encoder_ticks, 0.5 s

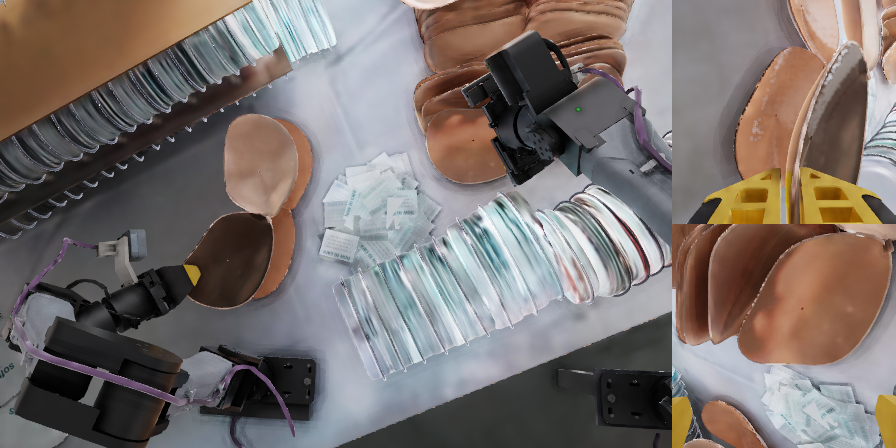R joints 34 105 89 -49 -3 92, 361 -54 153, 32 28 -91, -77 -49 -42, 92. L joints 70 87 45 -76 45 63, 156 400 102, 55 -55 -62, 8 -71 70, 5. Camera 54 20 932, 21 18 -96, 4 -98 -17
2435,3247,3062,1493,2014,3091,92,2846,3032,2558,1181,2559,2768,5

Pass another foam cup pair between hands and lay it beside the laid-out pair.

2388,3190,2966,1580,2048,3149,93,3042,3150,2628,1065,2490,2902,0
